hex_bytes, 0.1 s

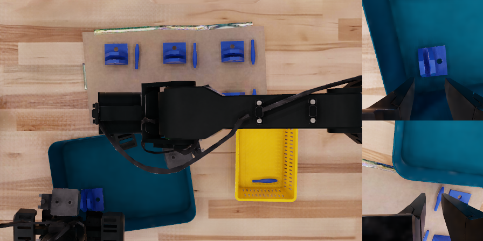R -36 765 -21, -16 98 -10, -94 -18 -28, 13. L -181 781 -193, 0 99 15, 100 1 -4, 30. Camera 857, 0 100 -3, 100 0 0

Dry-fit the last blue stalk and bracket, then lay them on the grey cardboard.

93F74880583982E5EED817FB8018098058097E0A1C
